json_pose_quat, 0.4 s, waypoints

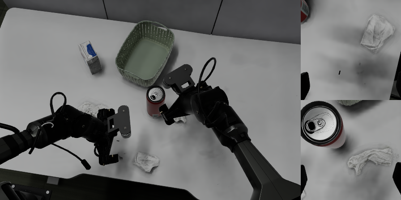R 334 -86 168, 33 29 -90, 66 -75 0, 98. L 211 72 110, 7 -36 -93, -97 -25 2, 100. Camera 35 -51 943, 35 5 -93, 15 -99 0
{"right": {"position": [0.334, -0.086, 0.168], "rotation": [0.079, -0.913, -0.343, -0.208], "gripper": 0.098}, "left": {"position": [0.211, 0.072, 0.110], "rotation": [0.121, 0.780, -0.598, 0.140], "gripper": 0.100}}

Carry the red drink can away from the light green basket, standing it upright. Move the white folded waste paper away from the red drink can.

{"right": {"position": [0.257, -0.104, 0.129], "rotation": [0.094, -0.853, -0.491, -0.152], "gripper": 0.100}, "left": {"position": [0.267, 0.077, 0.156], "rotation": [0.086, 0.892, -0.398, 0.197]}}
